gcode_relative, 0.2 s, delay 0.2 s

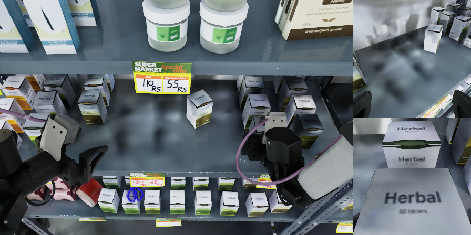R 367 -200 58, 91 -1 -40, -1 -100 0, 78. L 244 229 190, 78 -54 -32, -57 -82 0, 77. Camera -82 34 672, 63 1 -77, 1 -100 0

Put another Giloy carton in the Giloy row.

T1 G91 G1 X-6.4 Y0.0 Z1.5 A0.0 B1.2 C0.0 S78.4
T2 G91 G1 X6.3 Y-3.1 Z0.1 A0.4 B0.3 C1.2 S85.5
